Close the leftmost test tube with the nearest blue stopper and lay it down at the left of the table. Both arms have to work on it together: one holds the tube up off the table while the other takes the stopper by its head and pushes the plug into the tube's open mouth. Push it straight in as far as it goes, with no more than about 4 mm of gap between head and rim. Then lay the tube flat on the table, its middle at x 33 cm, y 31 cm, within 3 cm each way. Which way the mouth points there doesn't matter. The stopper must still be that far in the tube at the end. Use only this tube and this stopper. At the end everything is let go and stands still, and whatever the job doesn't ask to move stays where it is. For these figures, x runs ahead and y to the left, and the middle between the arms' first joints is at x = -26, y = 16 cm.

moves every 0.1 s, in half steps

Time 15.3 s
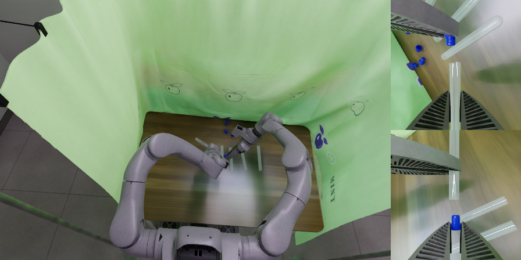C558 R544812401444581484532539587016e601715335 L524811413505577564444555438017e471683348

R493496501e497492503 L507488507
R494496503e497490503 L500496503e507490493
R498496507 L500496503e507490493
R497496506 L504494504
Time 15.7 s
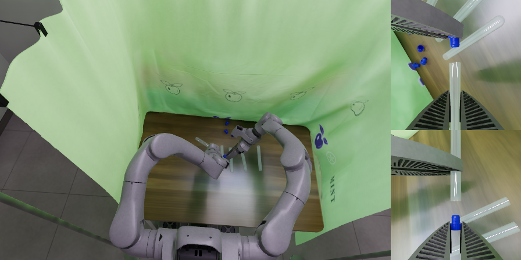C558 R543812400443581484532540586016e600715336 L524810413505576564444556439017e472681346

R498496504 L501496504
R498496504 L503496503
L503496503
hold
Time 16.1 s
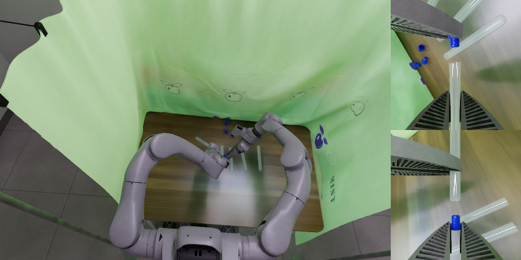C558 R543812401443581484532539586016e600714336 L524810414505576565444556439017e472681346

hold
hold
hold
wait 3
R494498503
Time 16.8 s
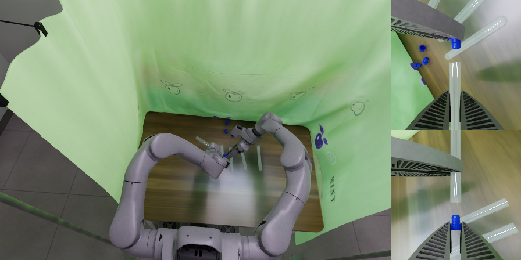C558 R543812401443581484532539586016e600714336 L524810414506576565444556439017e472681346

R488494505
R486492508
R484492509
R488494508
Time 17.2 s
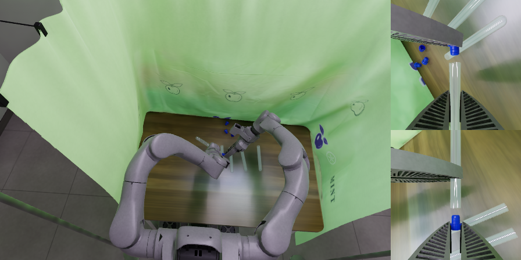C558 R541811402444581484532539586016e599714337 L524810414506576565444556439017e472681346

R490496504
R489498502
R489498502
R491498503
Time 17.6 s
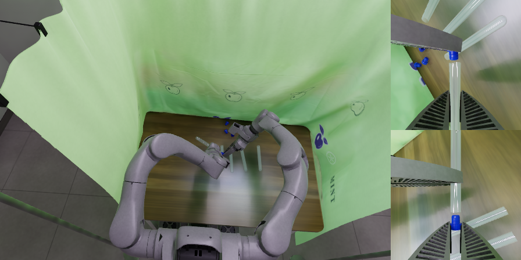C558 R540810403444581484532539587016e598714338 L524810414506576565444556439017e472681346

R491500503
R491500503
R492500500
R492500500
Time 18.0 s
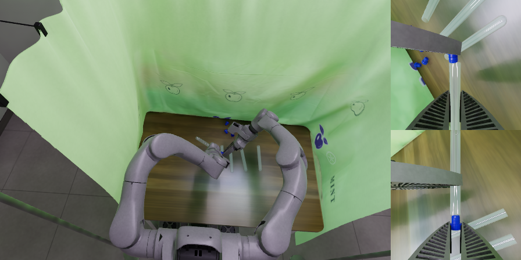C558 R539810404444581484532539587016e597714338 L524810414506576565444556439017e472681346

R494502500
R494502500
R496500498
R496500498
R496500498
R496500498
hold
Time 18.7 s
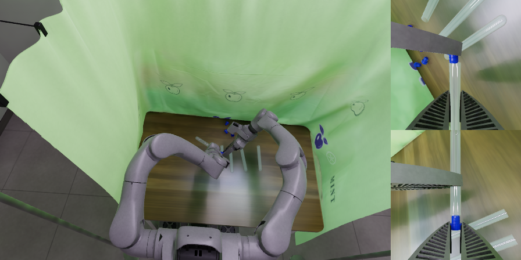C558 R538810404444581484532539586016e596714338 L524810414505576565444556439017e472681346

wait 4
R501502499
R504502499
R504504499
R503504500
hold
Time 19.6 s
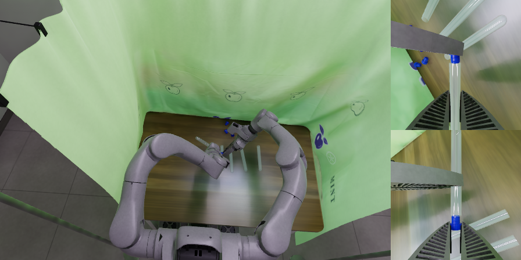C558 R538810404443581484532539586016e597715338 L524810414506576565444556439017e472681346

R501502501
R500500503
hold
hold
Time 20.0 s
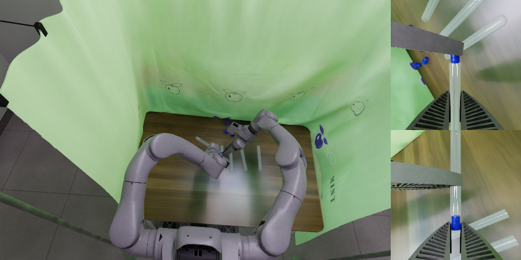C558 R538810404443581484532539586016e596715338 L524810414506576565444556439017e472681346

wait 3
R496498501
R491496503501500501490
R494498503
R493498504
R490496504
